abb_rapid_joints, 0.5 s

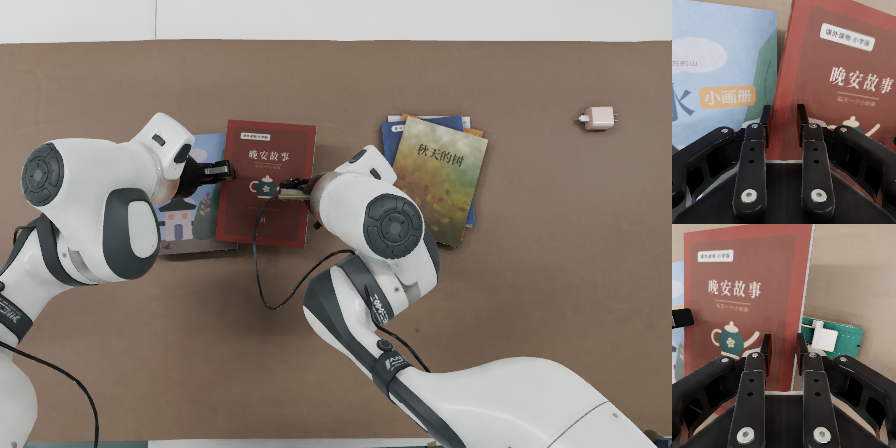R joints 34 27 2 -101 7 156 33, 611 61 99, 33 34 -88, 3 -94 -35, 26. L joints -10 15 -9 -116 -26 146 0, 634 214 84, 20 -34 -92, 7 -93 36, 26. Camera 455 11 861, 11 0 -99, -1 -100 0
T_ROB_R: MoveAbsJ [33.8,27.2,2.1,-100.9,6.6,155.7,33.0], vmax, fine, tool0;
T_ROB_R: g_MoveTo 26.1;
T_ROB_L: MoveAbsJ [-9.5,15.2,-8.9,-115.9,-26.3,145.7,-0.3], vmax, fine, tool0;
T_ROB_L: g_MoveTo 26.1;

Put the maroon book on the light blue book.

T_ROB_R: MoveAbsJ [40.9,38.8,0.8,-82.8,4.0,151.7,40.3], vmax, fine, tool0;
T_ROB_L: MoveAbsJ [-4.9,9.9,-9.2,-120.9,-33.6,142.6,9.0], vmax, fine, tool0;
T_ROB_L: g_MoveTo 26.2;
